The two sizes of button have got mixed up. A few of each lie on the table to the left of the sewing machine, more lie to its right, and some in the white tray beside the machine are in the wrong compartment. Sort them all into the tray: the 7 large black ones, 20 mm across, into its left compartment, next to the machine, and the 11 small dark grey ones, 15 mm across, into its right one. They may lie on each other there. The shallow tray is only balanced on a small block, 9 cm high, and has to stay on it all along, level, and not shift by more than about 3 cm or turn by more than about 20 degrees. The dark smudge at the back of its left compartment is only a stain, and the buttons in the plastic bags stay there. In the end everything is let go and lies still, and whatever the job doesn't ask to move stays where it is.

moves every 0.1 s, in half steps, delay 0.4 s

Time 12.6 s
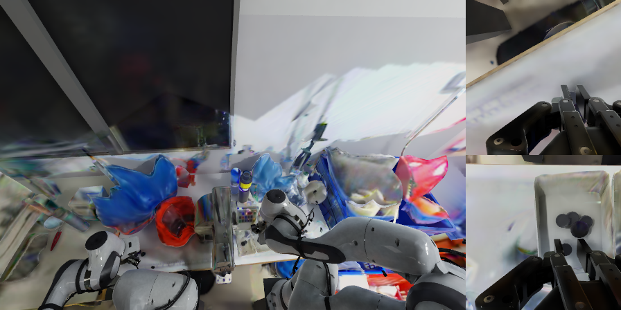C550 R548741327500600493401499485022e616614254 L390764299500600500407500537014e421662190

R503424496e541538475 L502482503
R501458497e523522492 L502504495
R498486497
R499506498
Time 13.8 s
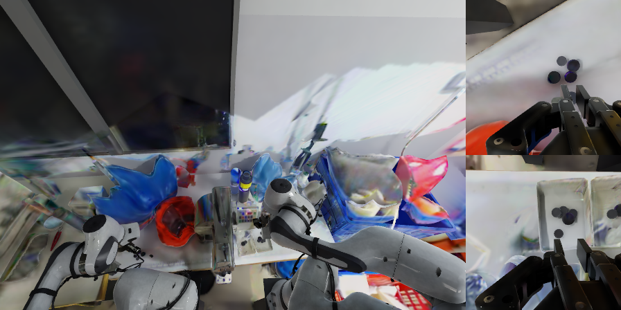C550 R549723327500600493401499485022e626623246 L394749307500600500407500537014e418661191

R480508493492530507500
R475510493491538508500
R472512491487542510500
R469512490484546509500
R467512491483548507500
R468510493482546505500
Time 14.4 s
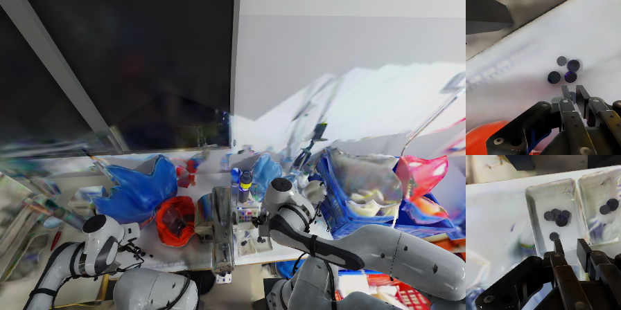C550 R545724326494599489400495507022e624621247 L394749307500600500407500537014e418661191

R468510493482546505500
R467510491481546506500e490490524
R471510489481540504500e493492525
R474510491481534504500
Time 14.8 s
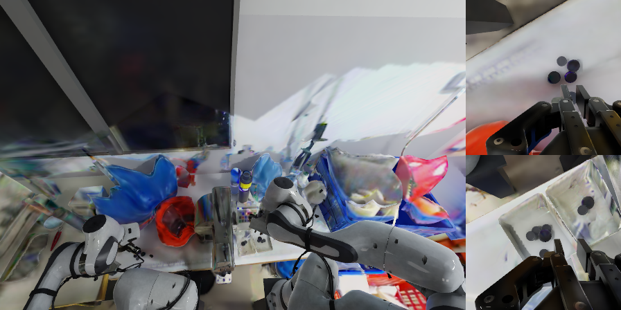C550 R539727324483597482409492541022e621618250 L394749307500600500407500537014e418661191

R479506496488524502500
R485504497489516501500
R491500496496508500500
R495498498
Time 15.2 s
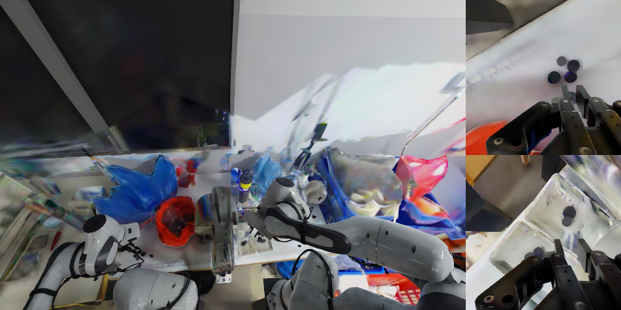C550 R534729322474593475427498568022e619616254 L394749307500600500407500537014e418661191

hold
hold
hold
R482534485
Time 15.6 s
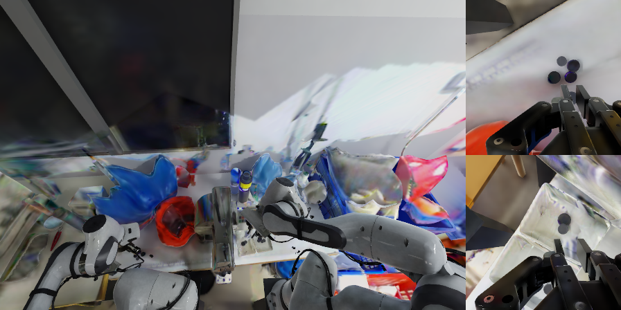C550 R532730322472592474432500573022e617615256 L394749307500600500407500537014e418661191

R467570470
R465576474
R476554486
R492522498
R499518498
